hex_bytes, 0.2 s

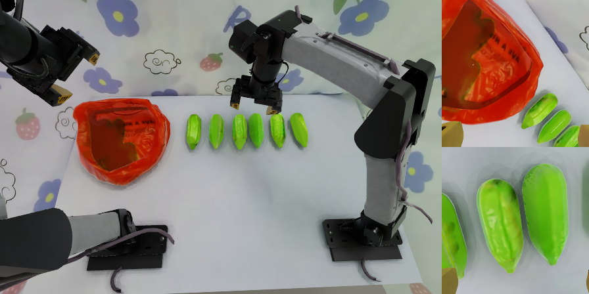R 109 511 386, -3 100 3, 99 4 -17, 79. L -269 331 318, -1 89 45, 59 -36 72, 69. Camera 640, 3 89 45, 100 -3 0

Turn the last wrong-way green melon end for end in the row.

80784D7E07EB7F182325E800800800800800800408
